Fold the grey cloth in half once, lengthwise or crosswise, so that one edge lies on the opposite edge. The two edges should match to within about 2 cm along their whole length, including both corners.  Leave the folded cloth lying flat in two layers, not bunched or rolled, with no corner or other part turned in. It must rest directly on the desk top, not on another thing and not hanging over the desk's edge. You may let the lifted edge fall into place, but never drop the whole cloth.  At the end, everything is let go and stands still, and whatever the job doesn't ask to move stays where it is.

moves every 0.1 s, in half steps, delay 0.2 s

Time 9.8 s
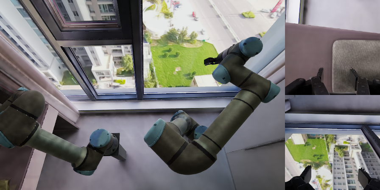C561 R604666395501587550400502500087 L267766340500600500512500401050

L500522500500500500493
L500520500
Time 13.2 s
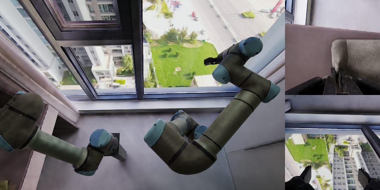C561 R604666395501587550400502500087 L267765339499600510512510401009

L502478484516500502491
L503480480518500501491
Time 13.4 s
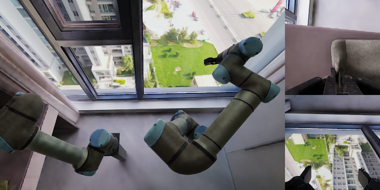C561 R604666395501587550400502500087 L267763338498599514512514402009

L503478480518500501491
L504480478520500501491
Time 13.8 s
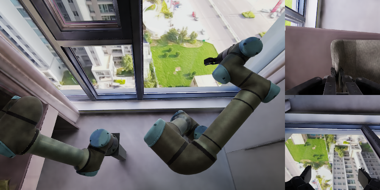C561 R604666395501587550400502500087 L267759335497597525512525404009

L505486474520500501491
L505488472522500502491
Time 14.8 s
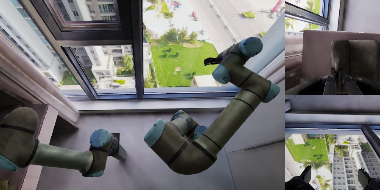C561 R604666395501587550400502500087 L269753323493581558510558419009

L504512472520500501491
L505514472518500501491
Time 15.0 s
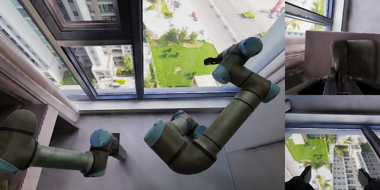C561 R604666395501587550400502500087 L269753320492577563509563423009

L505516472516500502491
L505518472512500501491
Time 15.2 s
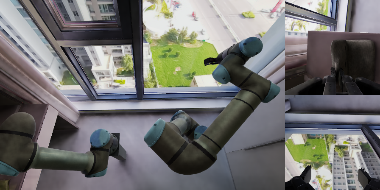C561 R604666395501587550400502500087 L269754318492573568509568427009

L505520474510500501491
L504522476508500500491
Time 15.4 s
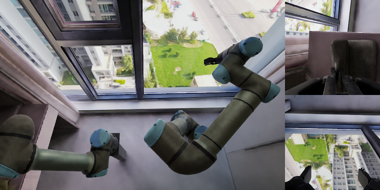C561 R604666395501587550400502500087 L270755315491570571508572431009

L504522476508500500491
L504524478506500500491
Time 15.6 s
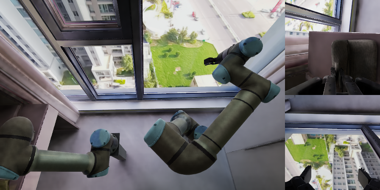C561 R604666395501587550400502500087 L270756313491568573508573432009

L504524478
L503526482
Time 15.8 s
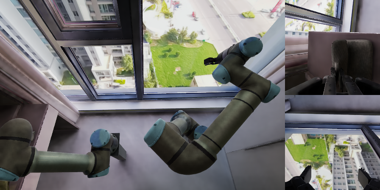C561 R604666395501587550400502500087 L270758311491566575508575435009

L503528482
L502530486
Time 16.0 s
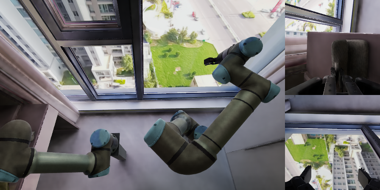C561 R604666395501587550400502500087 L271760309491565575508576435009

L502528486
L502520492
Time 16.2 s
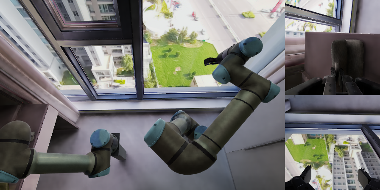C561 R604666395501587550400502500087 L271762308491565575508576435009

L502518492
L502520494
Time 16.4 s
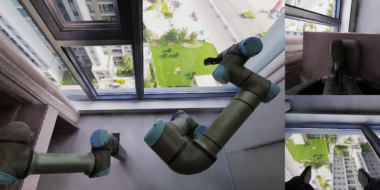C561 R604666395501587550400502500087 L271764306491565575508576435009

L502522492
L502516494502500501514
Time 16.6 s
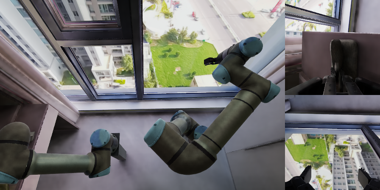C561 R604666395501587550400502500087 L271765306491565575508576435009

L501512496502500501513
L501508496502500501513
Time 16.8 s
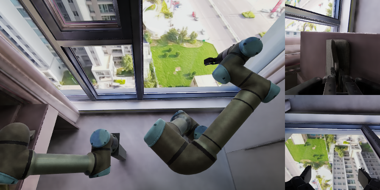C561 R604666395501587550400502500087 L271767305491565575508576435009

L503506497
L504496495501500498512
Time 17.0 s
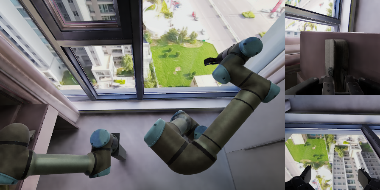C561 R604666395501587550400502500087 L271767305491564576508576436020

L504488495501500498512
L502478492500500500537
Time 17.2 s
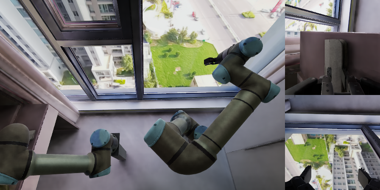C561 R604666395501587550400502500087 L271767305491564576508577436022

L501472490499500502526
L500470492500500500540
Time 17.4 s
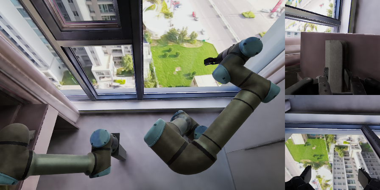C561 R604666395501587550400502500087 L271766304491564576508576436034

L500470492500500500539
L499482496500500500527
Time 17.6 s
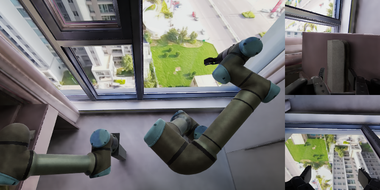C561 R604666395501587550400502500087 L271764304491564576508576436054

L501492498500500500514
hold
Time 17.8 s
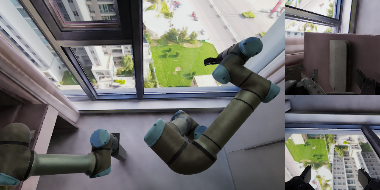C561 R604666395501587550400502500087 L271761303491565576508576436079

hold
hold
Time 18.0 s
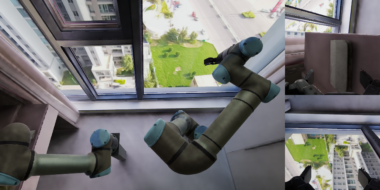C561 R604666395501587550400502500087 L271760303491565576508576436087

hold
L499498502496500499500
L500492506486502496500
L503480511471504492500
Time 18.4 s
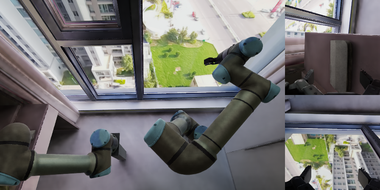C561 R604666395501587550400502500087 L271760303491565576508576436087

L506466514459504491500
L509452511449502490500
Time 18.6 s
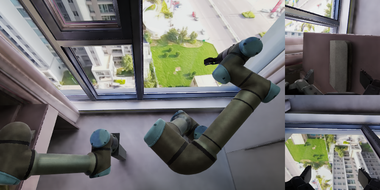C561 R604666395501587550400502500087 L272760303493569572509573432087

L512440503446500493500
L514430495445500495500
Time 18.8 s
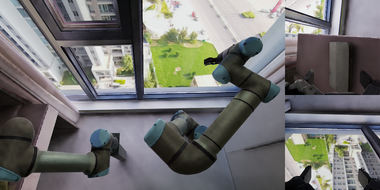C561 R604666395501587550400502500087 L272756304496578562510562422087

L513428491452500499500
L511436491460500502500
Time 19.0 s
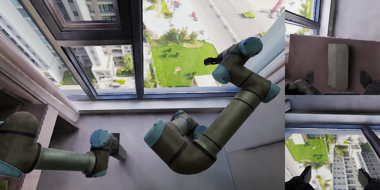C561 R604666395501587550400502500087 L273751304498588547511547412087

L506458493475500501500
L503480497489500501500
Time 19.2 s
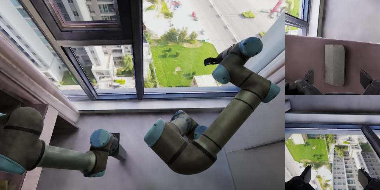C561 R604666395501587550400502500087 L274744303498594533511533406087

L502496501
hold
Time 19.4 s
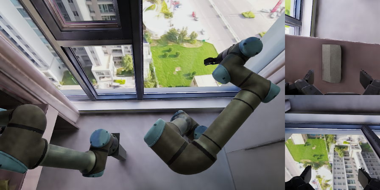C561 R604666395501587550400502500087 L275741303497597526511526404087

hold
hold
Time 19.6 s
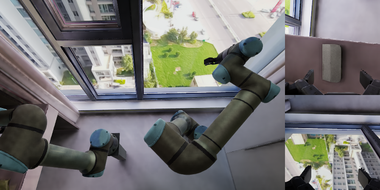C561 R604666395501587550400502500087 L275740303497597526511526404087

hold
hold
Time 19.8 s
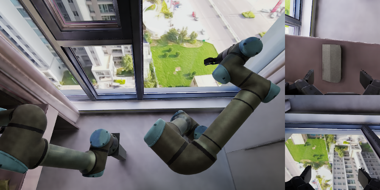C561 R604666395501587550400502500087 L275740303497597526511526404087

hold
hold
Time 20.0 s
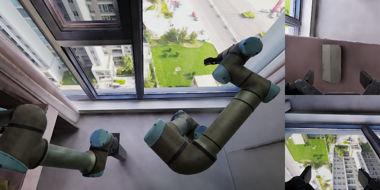C561 R604666395501587550400502500087 L275740303497597526511526404087

hold
hold
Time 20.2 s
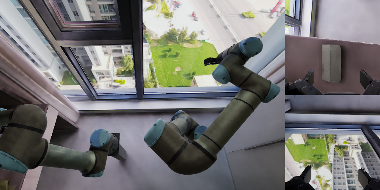C561 R604666395501587550400502500087 L275740303497597526511526404087

hold
hold
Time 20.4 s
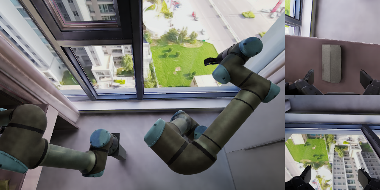C561 R604666395501587550400502500087 L275740303497597526511526404087

hold
hold
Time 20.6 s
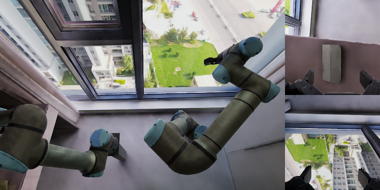C561 R604666395501587550400502500087 L275740303497597526511526404087

hold
hold
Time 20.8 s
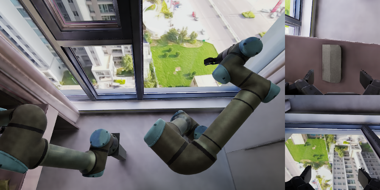C561 R604666395501587550400502500087 L275740303497597526511526404087

done
